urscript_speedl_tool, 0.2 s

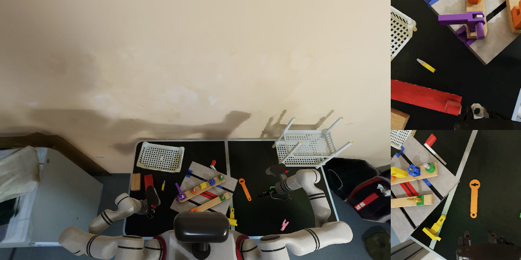R 357 1176 277, -33 94 -1, 87 31 38, 41. L -235 1241 209, 16 99 7, 43 0 -90, 25. Camera 1329, 0 87 50, 100 0 0

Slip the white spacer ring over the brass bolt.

speedl(in_tool([0.000, 0.000, 0.000, 0.00, 0.00, 0.00]), a=5) # right
rq_move(87) # right
speedl(in_tool([0.130, -0.002, -0.058, 0.00, 0.00, 0.00]), a=5) # left
rq_move(255) # left
